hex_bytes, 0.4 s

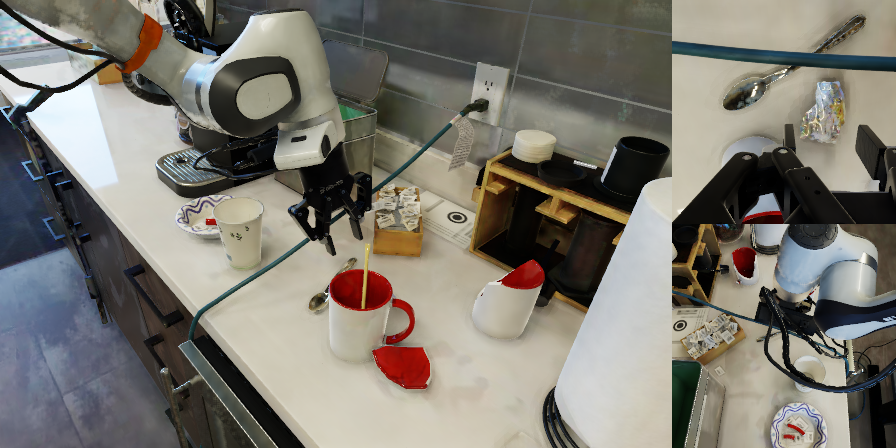R 19 425 595, 26 96 -5, 82 -19 54, 50. Camera 533, 1 55 83, 100 -1 0

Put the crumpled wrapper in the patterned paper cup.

80D8019218088027FB714
